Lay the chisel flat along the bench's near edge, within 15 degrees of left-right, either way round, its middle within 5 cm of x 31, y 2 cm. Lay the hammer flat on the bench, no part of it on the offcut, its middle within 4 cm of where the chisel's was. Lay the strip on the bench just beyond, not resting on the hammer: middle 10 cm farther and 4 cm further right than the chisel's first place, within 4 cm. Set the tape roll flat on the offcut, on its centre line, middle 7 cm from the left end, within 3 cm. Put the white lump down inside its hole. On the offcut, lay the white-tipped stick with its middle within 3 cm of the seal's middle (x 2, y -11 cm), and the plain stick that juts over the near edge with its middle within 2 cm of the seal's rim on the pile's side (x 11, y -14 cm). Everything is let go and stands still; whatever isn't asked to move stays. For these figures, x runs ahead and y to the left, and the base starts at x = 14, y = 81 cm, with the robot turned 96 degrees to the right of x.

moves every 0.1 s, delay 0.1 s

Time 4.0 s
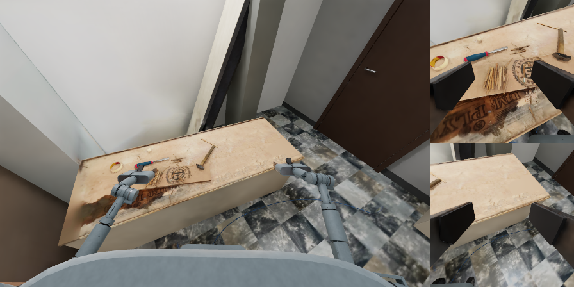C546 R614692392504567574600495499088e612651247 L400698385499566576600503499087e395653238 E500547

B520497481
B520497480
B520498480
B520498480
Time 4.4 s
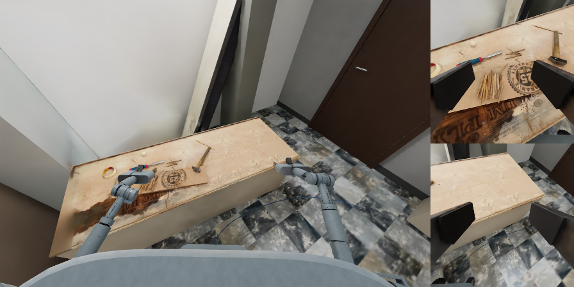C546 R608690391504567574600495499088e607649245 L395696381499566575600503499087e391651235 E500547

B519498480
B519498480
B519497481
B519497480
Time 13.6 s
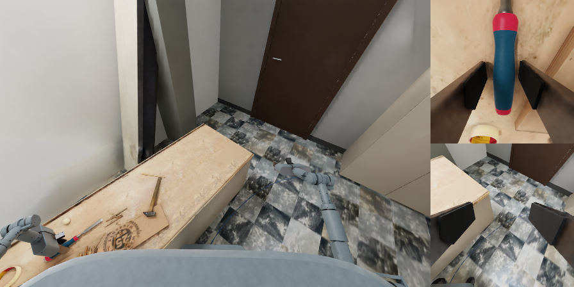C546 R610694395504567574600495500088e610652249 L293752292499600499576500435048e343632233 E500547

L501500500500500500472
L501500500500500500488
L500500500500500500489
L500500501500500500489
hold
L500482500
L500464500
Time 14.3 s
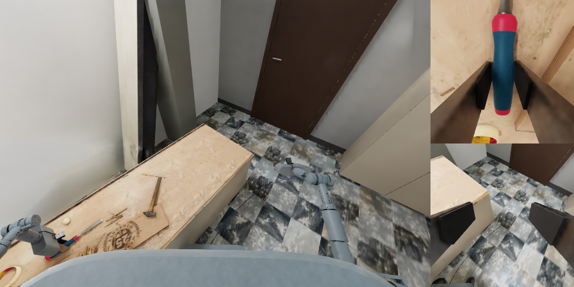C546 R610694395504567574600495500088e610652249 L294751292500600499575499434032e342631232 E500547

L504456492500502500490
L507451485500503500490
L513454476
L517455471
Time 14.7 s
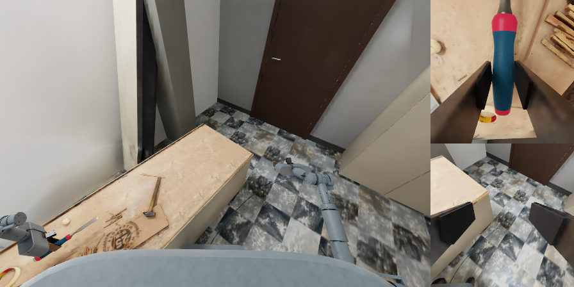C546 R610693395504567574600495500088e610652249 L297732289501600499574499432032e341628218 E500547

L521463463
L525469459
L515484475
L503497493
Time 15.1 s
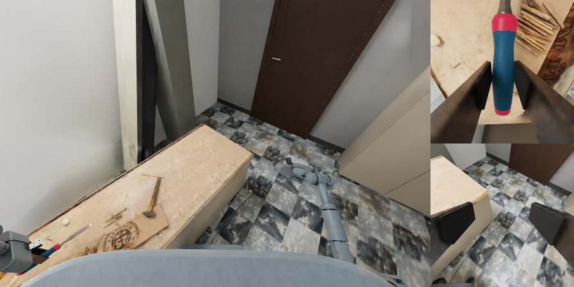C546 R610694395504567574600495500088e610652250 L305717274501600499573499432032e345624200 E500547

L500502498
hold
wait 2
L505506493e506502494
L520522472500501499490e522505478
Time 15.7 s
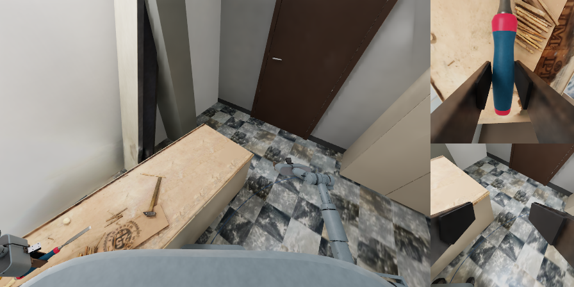C546 R610694395504567574600495500088e610652249 L306717273500600499573499432032e347624196 E500547

L538538447500501498490e542506459
L553545425e559502445
L559541411e570493439
L561531406e576484440
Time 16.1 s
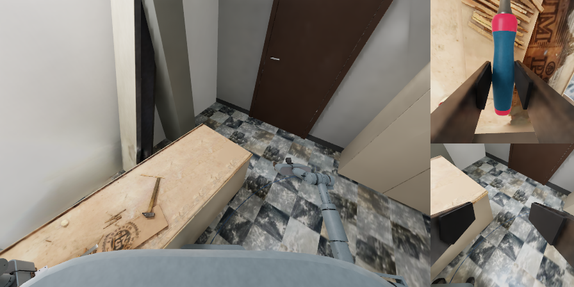C546 R610694395504567574600495500088e610652250 L322731250501600500573500432032e365625180 E500547

L554518415499498500490e571478450
L543508431e559477463
L526502457499498501490e537484479
L511500482e516493491
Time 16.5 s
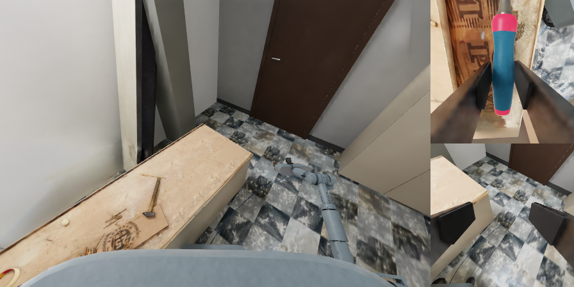C546 R610694395504567574600495500088e610652250 L342738217501600499574498433032e390618161 E500547

L503500497
hold
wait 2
L500514500e499505505
L500538500e497517514
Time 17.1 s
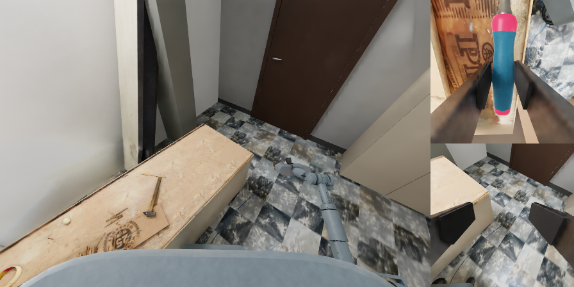C546 R610694395504567574600495500088e610652249 L343739215500600499574499433032e393617160 E500547

L501541501e497519516
L501521502e498510509
L501504500
hold
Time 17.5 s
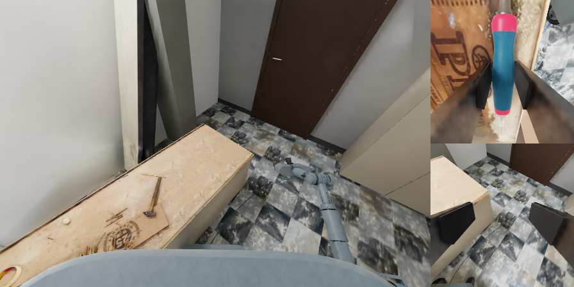C546 R610693395504567574600495500088e610652249 L344751215501600499575499433032e393622164 E500547

hold
hold
L500500501500501500514
L500499500500501500513
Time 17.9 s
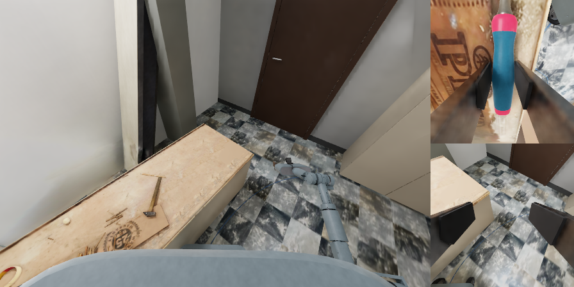C546 R610694395504567574600495500088e610652249 L344751216501600499574499433036e392622164 E500547

L500482500
L500465500
L502455508501495500500
L505450515501491500500
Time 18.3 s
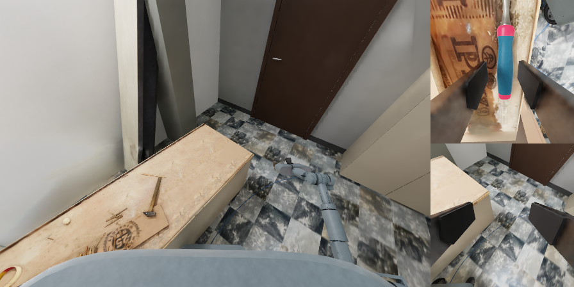C546 R610694395504567574600495500088e610652249 L344741217500600499575499433045e393619161 E500547

L509452524500487500500
L513455531500483500500
L516461540501482501500
L517467545501482501500e575566575
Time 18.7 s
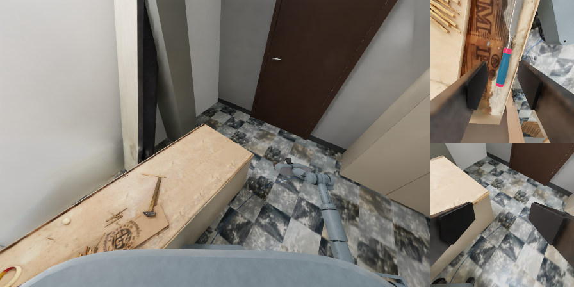C546 R610694395504567574600495500088e610652250 L348721226501600498588498452045e403621167 E500547

L517470547501483500500e622593666
L520470562505480500500
L520483541504486498500e552522636
L512496522504495498500e516502547
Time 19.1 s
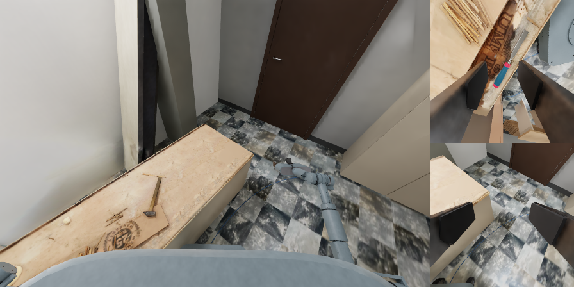C546 R611694394504567574600495499088e610652249 L354708244500600498596500473045e435646215 E500547

L500500503
hold
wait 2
L500501504e499500501
L501506514501499499500e497501503
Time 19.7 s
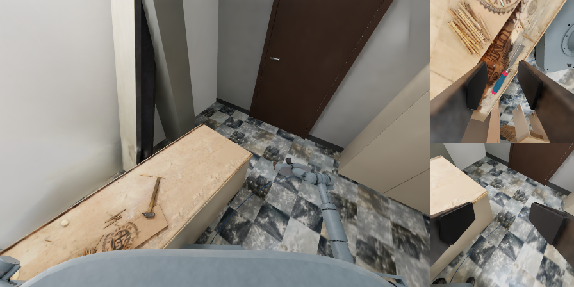C546 R610693395504567574600495500088e610652249 L356708246500600500597500476045e438647226 E500547

L502511527502498498500e494503505
L503516541503498497500e491504508
L506519552503497496500e488505511
L510521562503497496500e486506513
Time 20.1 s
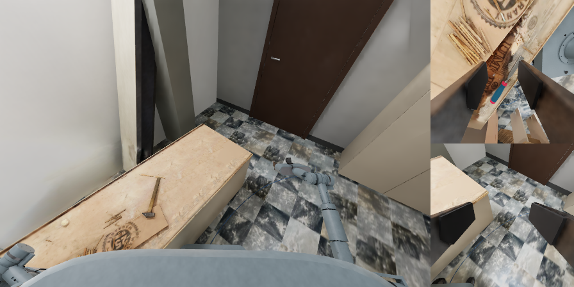C546 R610693395504567574600495500088e610652249 L358714259504600503598496480045e436648228 E500547

L513521570503497496500e484506516
L518521576502497495500e481506519
L523519577502498496500e480506520
L528517578501498497500e480505521
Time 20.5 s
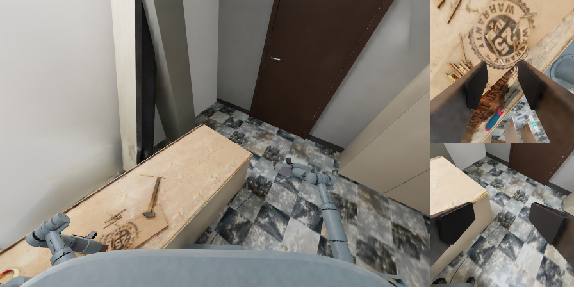C546 R610693395504567574600495500088e610652249 L365723289511599507598490485045e429651236 E500547

L532515574499498497500e479504523
L533513568498498499500e479503524
L535512564498499500500e480502524
L535511556497499501500e481500524
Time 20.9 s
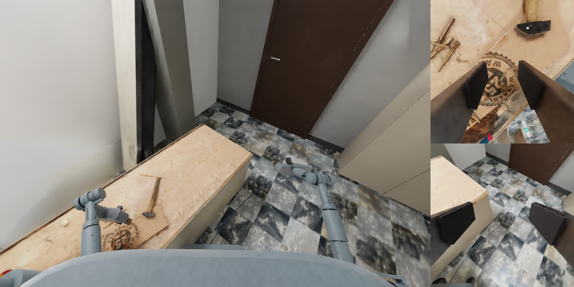C546 R610693395504567574600495500088e610652249 L379730320514599505599487490045e420652245 E500547

L532510547497498503500e483499523
L530509541497499505500e484499521
L526508533497499505500e485498520
L521507526498498505500e488498517
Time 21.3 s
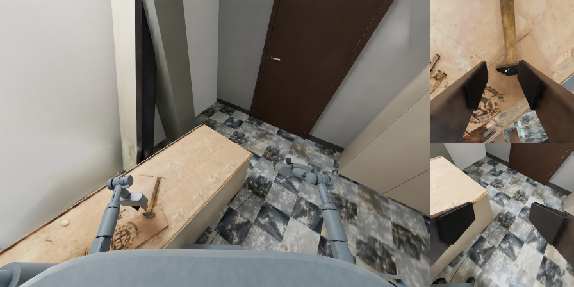C546 R610693395504567574600495500088e610652249 L394734339509600501599491494045e413652255 E500547

L516507520499499505500e490498515
L512506514499499504500e492498511
L508504510499499503500e494498509
L504502506e497499505
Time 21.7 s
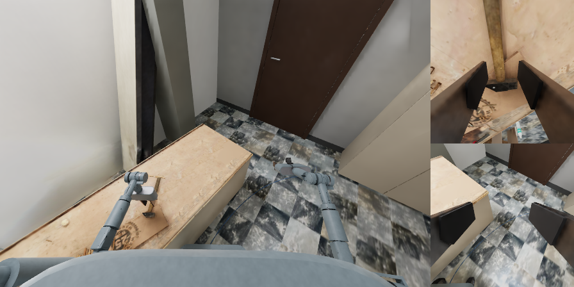C546 R610693395504567574600495500088e610652249 L400737346502600499600498497045e409651261 E500547

L501501502e499500501
hold
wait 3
L498510500500497501500e500500500
L494530497500492501500e499499501
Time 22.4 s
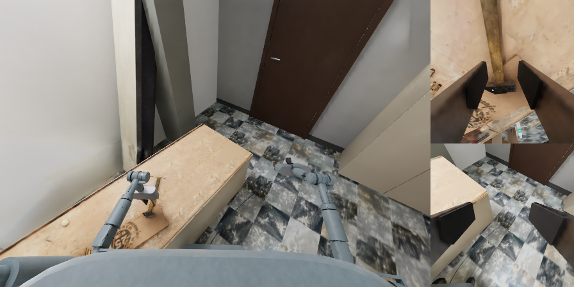C546 R610693395504567574600495500088e610652249 L401739348501600499600499497045e409651262 E500547

L493534495500492500500e498499501
L496517495499497500500e499500501
L499503499
hold
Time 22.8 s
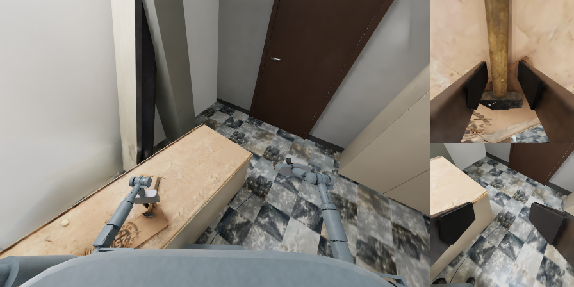C546 R610693395504567574600495500088e610652249 L399748346500600498600500505045e408651262 E500547

hold
hold
hold
L500500500500500500466
L500500500500500500466
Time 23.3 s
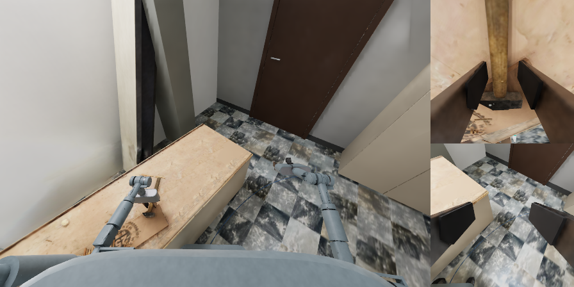C546 R610693395504567574600495500088e610652249 L399748347500600499600500505037e408650263 E500547

L500500500500500500483
L500500499500500499489
L500500499500500500489
L500500500500499500489
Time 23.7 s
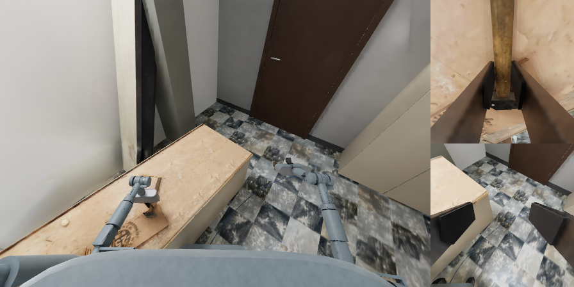C546 R610693395504567574600495500088e610652249 L399748347500600499600500504023e408651263 E500547

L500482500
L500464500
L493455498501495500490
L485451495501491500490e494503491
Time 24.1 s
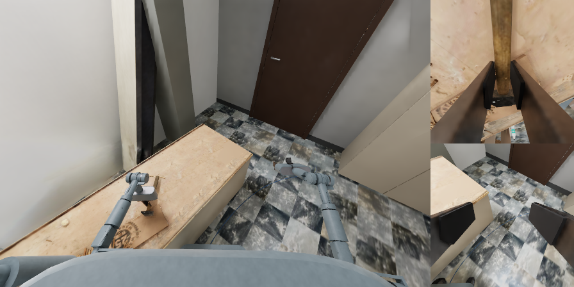C546 R610693395504567574600495500088e610652249 L398737347500600499600500506018e408651262 E500547

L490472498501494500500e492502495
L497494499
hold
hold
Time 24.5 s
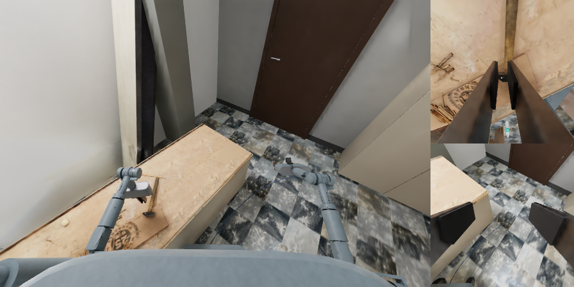C546 R610693395504567574600495500088e610652249 L394727346500600499599500513013e407651260 E500547

hold
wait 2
L501504502500501500532
L503507503500502500532
L503507502500503500516
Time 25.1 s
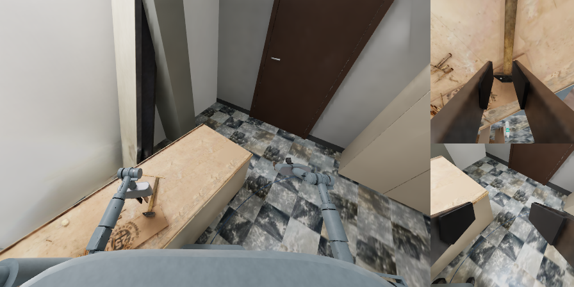C546 R610693395504567574600495500088e610652249 L395729346500600499599500513036e407651260 E500547

L503507502e491500500
L503506501500502500500e489500500
L500506501
L501506501500502500500
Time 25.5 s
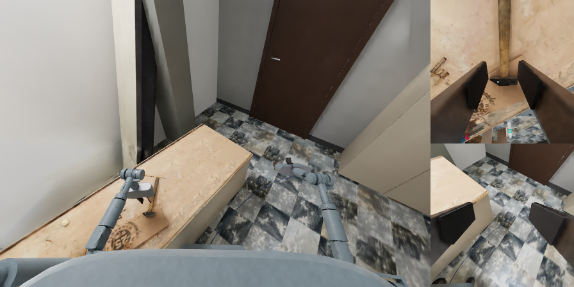C546 R610693395504567574600495500088e610652249 L397731347501600500600499509045e405651261 E500547

L502504501
L501503501
L501503501500501500500
L502504501
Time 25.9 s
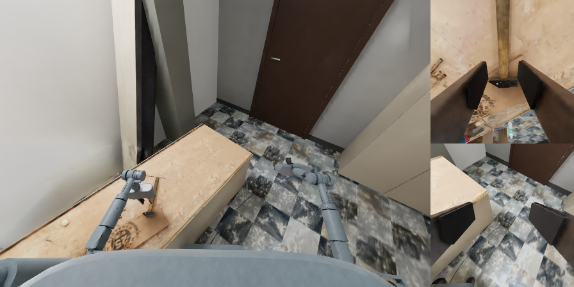C546 R610693395504567574600495500088e610652249 L397734347501600499600499508045e404651261 E500547

L502504501500501500500e492500501
L501504501500502500500e491500501
L500504501
L501504501
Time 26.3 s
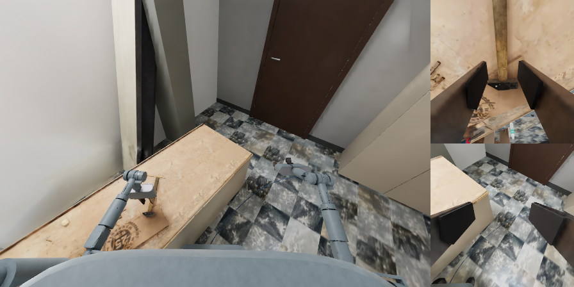C546 R610693395504567574600495500088e610652249 L398735348501600499600499506045e402651261 E500547

L501503501500501500500
L501504501
L502504501500502500500
L501503500
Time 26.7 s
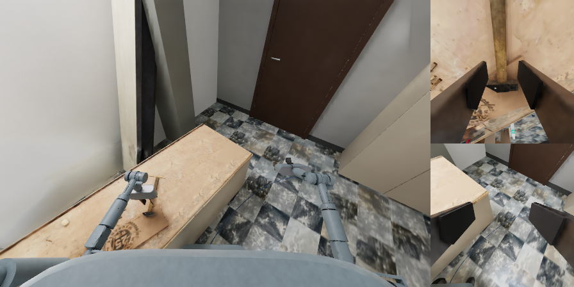C546 R610693395504567574600495500088e610652249 L399737347501600499600499505045e402651261 E500547

hold
hold
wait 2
L499511501500499500500e500499503
L497531501500497500500e499498506
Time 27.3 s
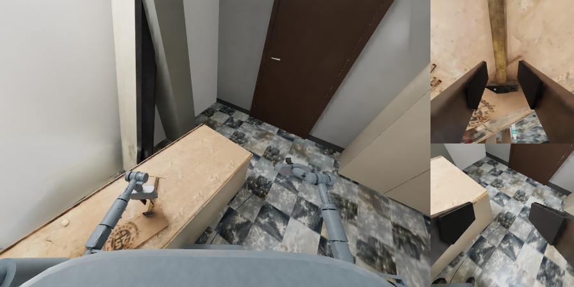C546 R610693395504567574600495500088e610652249 L399739348501600499600499504045e402651261 E500547

L496534499e498498507
L498516498e499499504
L499503500
hold
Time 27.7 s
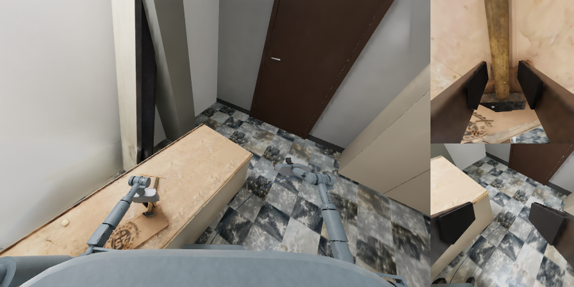C546 R610693395504567574600495500088e610652249 L398748347501600499600499505045e402651263 E500547

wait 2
L500500500
L500502500
L500502500
L500502500
L500502500
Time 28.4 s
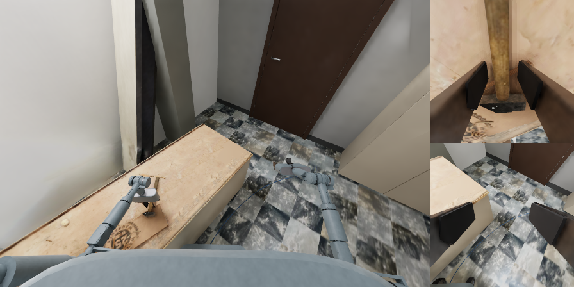C546 R610693395504567574600495500088e610652249 L398749348501600499600499505045e402651263 E500547

L500502500
L500502500
L500502500
L500502500
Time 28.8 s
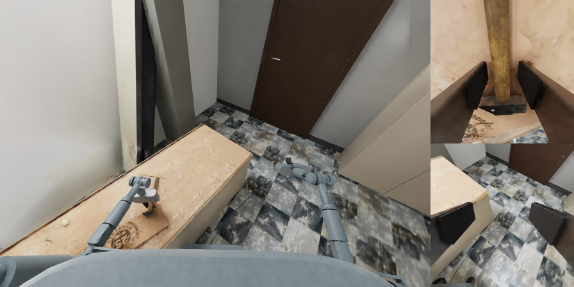C546 R610693395504567574600495500088e610652249 L398750348501600499600499505045e402650263 E500547

L500500500
hold
hold
hold
L500500500500500500465
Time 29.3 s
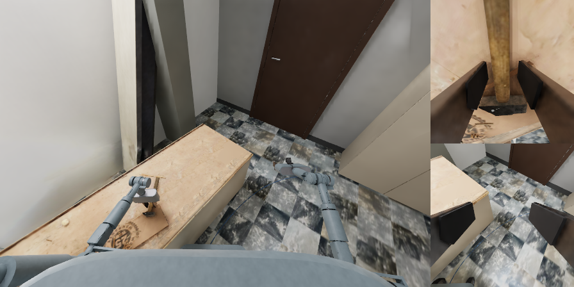C546 R610693395504567574600495500088e610652249 L398750348501600499600499505045e402650264 E500547

L500499500500500500465
L500499500500500500482
L500500500500500500488
L500482500500500500488
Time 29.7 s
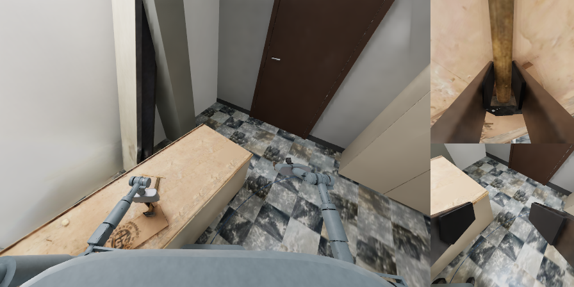C546 R610693395504567574600495500088e610652249 L398750348501600499600499505023e402650263 E500547

L500465500500500500488
L493455498500496500490
L485450495501491500490
L490471497501494500490
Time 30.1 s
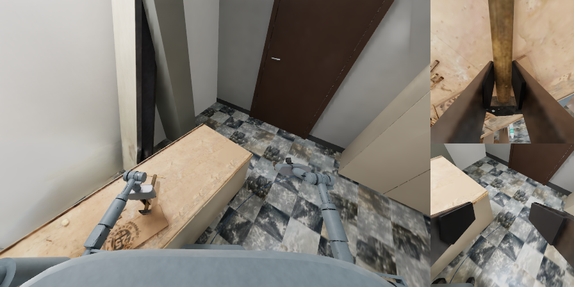C546 R610693395504567574600495500088e610652249 L395734347500600499600500510023e402651261 E500547

L498495500
hold
hold
hold
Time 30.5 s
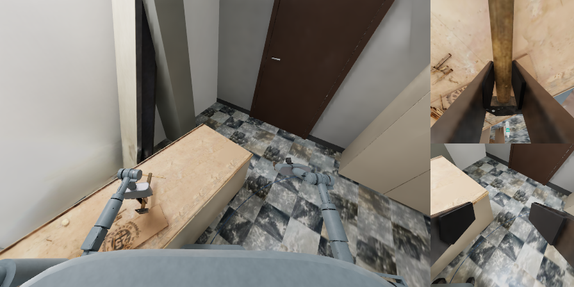C546 R610693395504567574600495500088e610652249 L393730346500600499599500513023e402651260 E500547

hold
L498501499500498500490e500500500
L492502498500495501490e499500500
L485503497499490501490e496500500
L477505495499485501490e494499501
